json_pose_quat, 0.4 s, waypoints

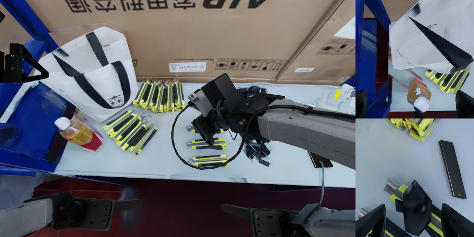R 294 -61 65, 31 32 -89, 71 -71 0, 62. L 280 353 308, 45 -2 -89, 0 -100 2, 98. Camera 65 0 556, 44 4 -90, 5 -100 -2
{"right": {"position": [0.294, -0.061, 0.065], "rotation": [0.089, -0.900, -0.372, -0.211], "gripper": 0.062}, "left": {"position": [0.280, 0.353, 0.308], "rotation": [0.009, 0.973, 0.002, 0.233], "gripper": 0.098}}

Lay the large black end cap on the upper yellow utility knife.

{"right": {"position": [0.283, -0.072, 0.119], "rotation": [0.089, -0.900, -0.370, -0.211]}, "left": {"position": [0.279, 0.353, 0.308]}}
